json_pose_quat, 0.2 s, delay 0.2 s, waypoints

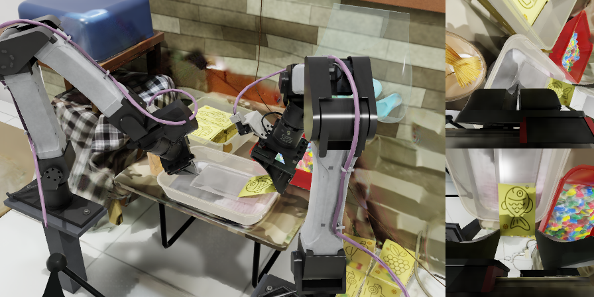R 256 -139 78, -4 30 -95, 99 12 0, 82. L 225 78 40, 74 -7 -67, 40 -75 52, 0. Camera -569 -419 721, 74 39 -55, 48 -88 1
{"right": {"position": [0.256, -0.139, 0.078], "rotation": [0.117, -0.657, -0.738, -0.101], "gripper": 0.082}, "left": {"position": [0.225, 0.078, 0.040], "rotation": [0.173, 0.861, 0.308, 0.367], "gripper": 0.000}}

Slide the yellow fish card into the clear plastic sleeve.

{"right": {"position": [0.254, -0.129, 0.081], "rotation": [0.133, -0.672, -0.719, -0.116], "gripper": 0.040}, "left": {"position": [0.225, 0.077, 0.037], "rotation": [0.174, 0.861, 0.310, 0.364]}}
